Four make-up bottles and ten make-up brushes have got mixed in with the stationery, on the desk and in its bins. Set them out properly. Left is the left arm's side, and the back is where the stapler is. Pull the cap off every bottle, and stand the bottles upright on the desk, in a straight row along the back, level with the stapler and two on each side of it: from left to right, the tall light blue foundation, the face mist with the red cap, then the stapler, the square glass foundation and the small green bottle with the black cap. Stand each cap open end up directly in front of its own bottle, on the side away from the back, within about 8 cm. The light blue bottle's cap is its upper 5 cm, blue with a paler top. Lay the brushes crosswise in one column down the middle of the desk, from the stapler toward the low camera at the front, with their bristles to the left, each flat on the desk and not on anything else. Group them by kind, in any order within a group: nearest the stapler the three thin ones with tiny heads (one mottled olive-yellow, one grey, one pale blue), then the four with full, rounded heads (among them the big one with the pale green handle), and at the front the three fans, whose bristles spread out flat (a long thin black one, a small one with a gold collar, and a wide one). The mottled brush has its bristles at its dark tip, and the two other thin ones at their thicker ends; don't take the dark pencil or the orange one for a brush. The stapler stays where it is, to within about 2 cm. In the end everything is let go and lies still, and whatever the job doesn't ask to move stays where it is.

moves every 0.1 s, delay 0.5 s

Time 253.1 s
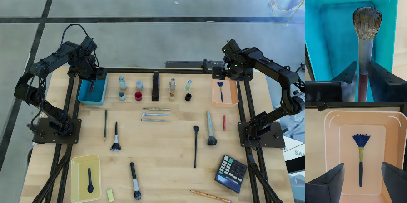C566 R604738384500599516600501494043 L431740382511599498598488483012

L532500489498483501490
L532501486498484501490
L532500486498484501490
L531501484498484502490
L530501483498484502490
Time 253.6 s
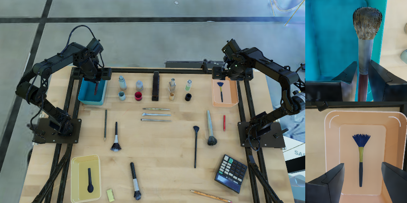C566 R604738384500599516600501494043 L438740380510599497599489494012

L529501480498484501490
L527501480499484501490
L526502478499484502490
L526501477499484501490
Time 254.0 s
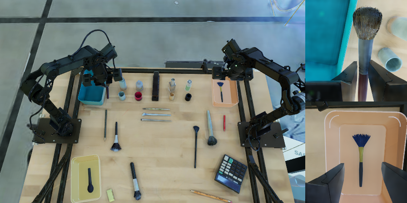C566 R604738384500599516600501494043 L451740375509600496598491517012

L525502476499485501490
L524502475499485501490
L525502476499484501490
L526503479499483502490
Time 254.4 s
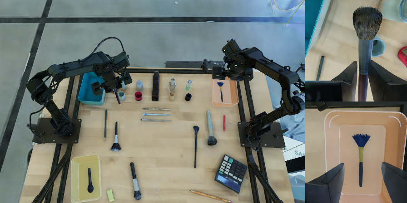C566 R604738384500599516600501494043 L462741366507600496592495538012

L529504484499481502490
L532504488500481501490
L532506488500481501490
L531507487500481501490
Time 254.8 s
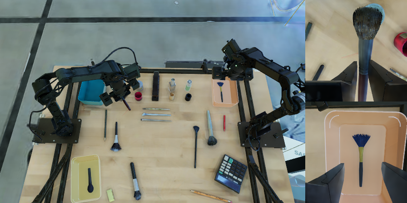C566 R604738384500599516600501494043 L472742357506600497582497557012

L530508485500481501490
L529509484500481501490
L528510483500482501490
L528510482500482501490
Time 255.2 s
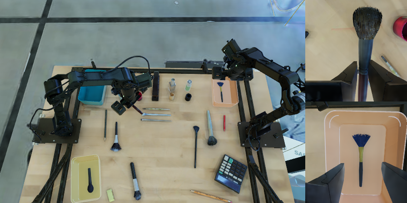C566 R604738384500599516600501494043 L484744350504600498565499576012

L526511480500482501490
L525512479500482501490
L523514478500483501490
L522514478500483500490
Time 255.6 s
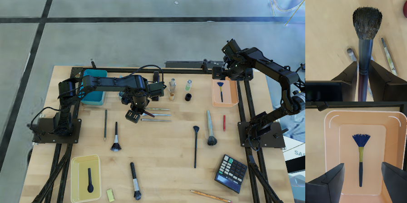C566 R604738384500599516600501494043 L496747344503600499543499590012

L515522484500488501490
L509524492500493500490
L504520497
L501512498
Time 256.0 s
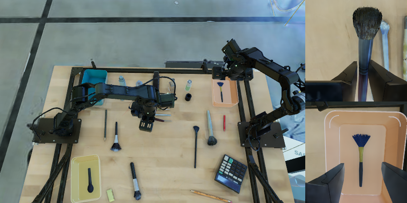C566 R604738384500599516600501494043 L506752336501600501520499598012

L500508499
L500504500501499500514
L500502500501499501512
L500501500500500500509
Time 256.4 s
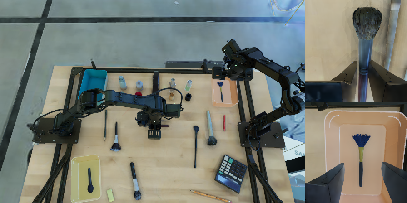C566 R604738384500599516600501494043 L511760331500600501505499600012

hold
hold
hold
L500493500
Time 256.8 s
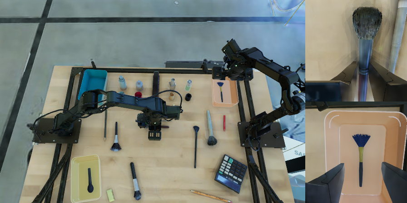C566 R604738384500599516600501494043 L511763330500600502504498600017

L500485500
L500481500500500500521
L500479500500500500521
L500488500500500500513
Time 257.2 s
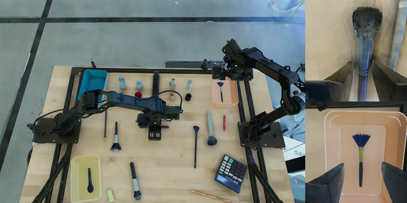C566 R604738384500599516600501494043 L511763330500600502504498600022

L500496500
hold
hold
hold
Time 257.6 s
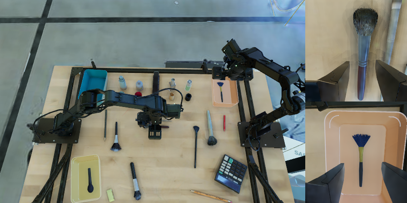C566 R604738384500599516600501494043 L511758331500600502504498600035

L499499492500504501500
L499496469500515500500
L496493439501531500500
L489490416501544500500
L480487403500552500500
L469487402500554500500
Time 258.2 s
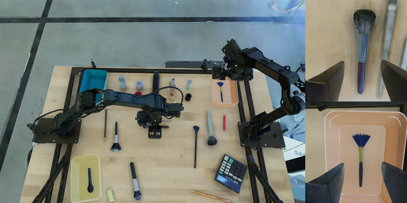C566 R604738384500599516600501494043 L511756330500600502505498600042

L461488407500553499500
L458489421501548499500
L462491441501539500500
L474494465500524500500
